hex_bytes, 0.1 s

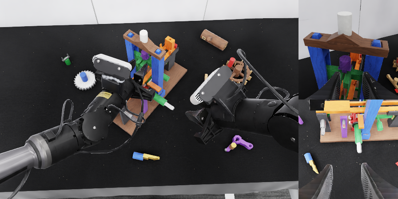R 93 486 232, -50 74 44, 65 -2 76, 34. L -38 499 353, 41 29 86, 91 -2 -42, 27. Camera 704, -2 88 47, 100 2 0

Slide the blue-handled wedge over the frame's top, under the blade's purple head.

7CE7A589D85B7C07A5A7E86083B7C376D7F57F1BDB
